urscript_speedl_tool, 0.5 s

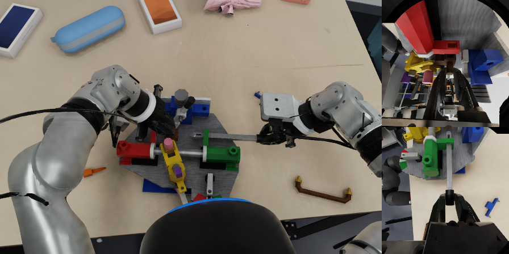R 152 588 285, -58 81 0, 5 4 100, 17. L -40 570 294, 52 86 -3, 6 0 100, 13. Camera 696, 0 89 46, 100 0 0

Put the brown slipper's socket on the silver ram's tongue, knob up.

speedl(in_tool([0.041, 0.000, 0.030, 0.00, 0.00, 0.00]), a=5) # right
rq_move(255) # right
speedl(in_tool([0.000, 0.000, 0.000, 0.00, 0.00, 0.00]), a=5) # left
rq_move(255) # left
